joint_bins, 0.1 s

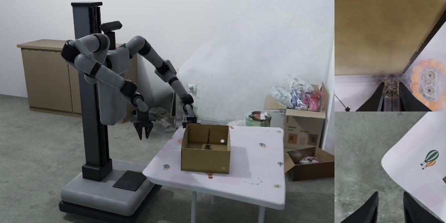R joints -74 84 -88 -111 -23 -22 -55, 310 -310 170, 1 0 -100, 71 71 1, 28. L joints -32 45 -60 -89 19 6 -36, 427 64 13, 13 -70 -71, -98 -18 -1, 15. Camera 917 -1654 830, -32 88 -34, 94 34 0

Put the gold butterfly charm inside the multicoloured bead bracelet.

128 128 128 128 128 128 128 82 127 131 128 125 130 129 127 0
